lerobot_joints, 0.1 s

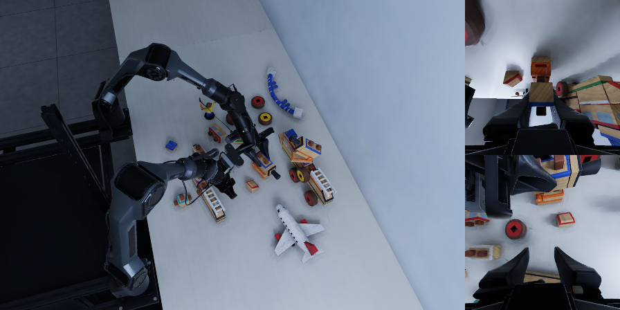R joints 41 109 -56 -3 17 24, 324 -50 55, 36 26 -90, 32 -94 -14, 48. L joints -24 132 -89 -68 33 -83, 455 -16 67, 29 -66 -69, 92 39 2, 31. Camera 180 -662 1129, 15 54 -83, 97 -26 0
{"right_j1.pos": 40.7, "right_j2.pos": 108.5, "right_j3.pos": -56.2, "right_j4.pos": -3.0, "right_j5.pos": 17.3, "right_j6.pos": 23.5, "right_grip.pos": 48, "left_j1.pos": -23.9, "left_j2.pos": 132.3, "left_j3.pos": -88.7, "left_j4.pos": -68.4, "left_j5.pos": 33.3, "left_j6.pos": -82.5, "left_grip.pos": 31}

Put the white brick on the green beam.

{"right_j1.pos": 40.7, "right_j2.pos": 108.5, "right_j3.pos": -56.2, "right_j4.pos": -3.0, "right_j5.pos": 17.3, "right_j6.pos": 23.5, "right_grip.pos": 48, "left_j1.pos": -23.7, "left_j2.pos": 132.6, "left_j3.pos": -88.4, "left_j4.pos": -68.4, "left_j5.pos": 33.2, "left_j6.pos": -82.5, "left_grip.pos": 20}
